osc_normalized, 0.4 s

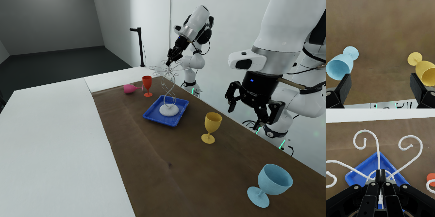R 480 -110 366, 64 -8 -77, -10 -99 2, 5. L 552 423 336, -2 -3 -100, -9 -100 3, 88. Camera 936 569 616, -43 -69 -58, -85 53 -1

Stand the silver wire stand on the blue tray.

[0.006, -0.001, -0.003, 0.001, -0.002, 0.006, 1.00, 0.000, 0.000, 0.000, 0.000, 0.000, 0.000, -1.00]
